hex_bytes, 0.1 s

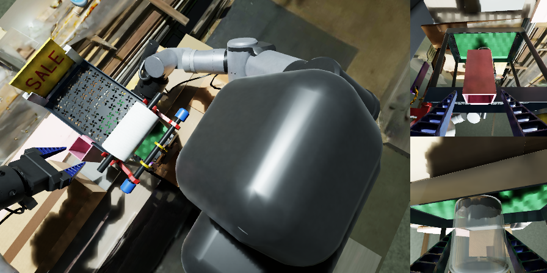R -277 894 229, -49 74 -46, 64 -6 -77, 77. L -372 673 67, 35 84 41, -82 6 58, 72. Camera 950, 0 98 18, 100 0 0

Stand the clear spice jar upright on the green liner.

8068047FF800800800A8C80080080080080080049C
